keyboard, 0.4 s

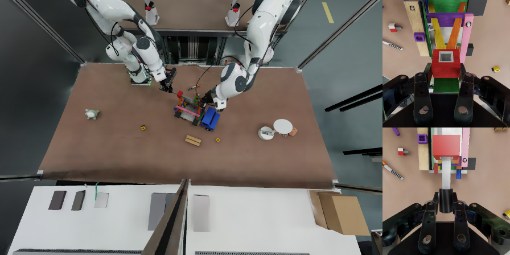R -159 767 550, 21 98 -6, -42 4 -91, 24. L 70 760 442, -44 87 22, -44 0 -90, 41. Camera 1053, 0 95 31, 100 0 0

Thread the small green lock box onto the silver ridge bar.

R> d2 s2 k1 q1 x24 L> a1 x40
